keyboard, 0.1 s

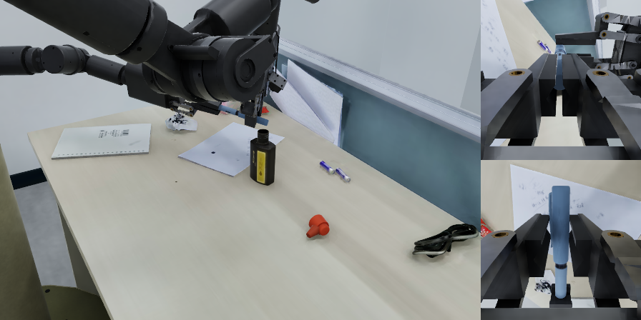R 27 411 906, -6 93 37, -37 33 -87, 16. L -57 403 938, 92 19 -33, 6 -93 -37, 4. Camera 511, 0 50 87, 100 0 0

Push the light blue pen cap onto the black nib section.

R> a2 r1 w1 x16 L> d3 s2 x4
